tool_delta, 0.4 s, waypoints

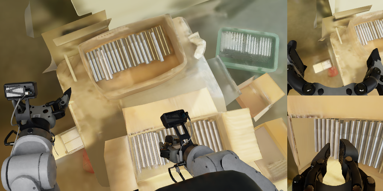R 60 1091 37, -48 83 27, 87 42 25, 17. L -258 925 169, -7 56 82, 99 -2 10, 121. Camera 1170, 0 99 17, 100 0 0

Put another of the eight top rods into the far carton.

R477504522499498502499
